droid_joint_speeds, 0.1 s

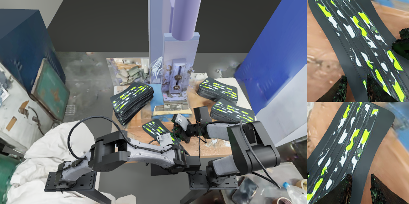R joints 12 80 21 -2 -41 -41, 219 -151 15, 22 72 -66, 91 -39 -12, 24. L joints -87 136 101 -62 -45 -108, 148 -103 15, 70 13 -70, 27 -96 10, 26. Camera -176 -43 853, 57 -1 -82, -1 -100 0

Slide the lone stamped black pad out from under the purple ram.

[0.00, -0.04, -0.03, 0.03, -0.01, 0.05, 0.75, 0.00, 0.00, -0.03, 0.02, -0.02, -0.02, 0.74]
